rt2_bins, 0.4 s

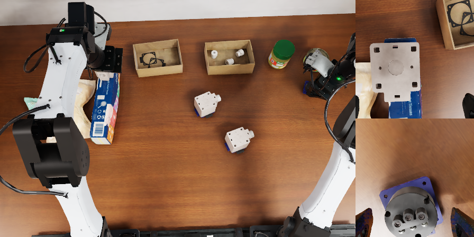R 458 -420 27, 15 19 -97, 76 -65 -2, 69. L 487 245 159, 35 -4 -94, -11 -99 1, 89. Camera 19 37 900, 36 0 -93, -3 -100 -1

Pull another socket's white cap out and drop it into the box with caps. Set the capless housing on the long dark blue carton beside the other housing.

0 128 139 161 134 125 153 71 114 94 128 125 107 99 19
